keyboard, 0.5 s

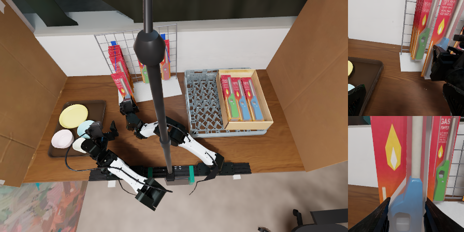R -281 799 576, -22 -17 96, 98 -2 22, 36. L -372 776 393, -10 13 99, 99 -12 11, 91. Camera 976, -1 87 49, 100 1 0

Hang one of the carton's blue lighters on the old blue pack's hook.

R> r1 w1 x36
